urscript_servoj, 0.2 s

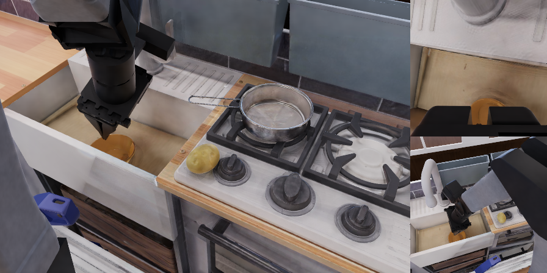R joints 26 106 50 -10 -13 22, 280 198 -44, 26 37 -89, 17 -93 -34, 0. Camera 11 -155 351, 61 37 -70, 50 -87 -3
servoj([0.4604, 1.8581, 0.8783, -0.1778, -0.2188, 0.3823])
rq_move(255)

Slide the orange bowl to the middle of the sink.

servoj([0.4546, 1.8707, 0.8617, -0.1763, -0.2271, 0.3796])
